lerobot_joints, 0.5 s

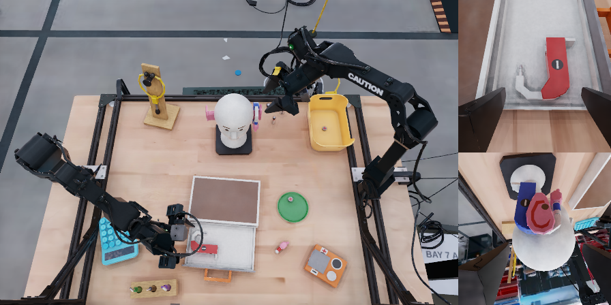R joints -48 96 84 -51 -39 145, 218 -117 231, -16 71 -69, -98 -3 20, 77. L joints -34 97 42 1 -19 -25, -165 118 47, -4 -64 -77, -100 6 1, 78. Camera -308 -17 1031, 40 2 -91, 1 -100 -1
{"right_j1.pos": -48.4, "right_j2.pos": 96.1, "right_j3.pos": 83.5, "right_j4.pos": -50.9, "right_j5.pos": -39.4, "right_j6.pos": 144.8, "right_grip.pos": 97, "left_j1.pos": -33.6, "left_j2.pos": 97.2, "left_j3.pos": 41.7, "left_j4.pos": 1.0, "left_j5.pos": -18.7, "left_j6.pos": -24.7, "left_grip.pos": 98}

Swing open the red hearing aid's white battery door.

{"right_j1.pos": -48.4, "right_j2.pos": 96.1, "right_j3.pos": 83.5, "right_j4.pos": -50.9, "right_j5.pos": -39.4, "right_j6.pos": 144.8, "right_grip.pos": 98, "left_j1.pos": -32.2, "left_j2.pos": 102.1, "left_j3.pos": 42.4, "left_j4.pos": 6.1, "left_j5.pos": -17.8, "left_j6.pos": -23.6, "left_grip.pos": 99}
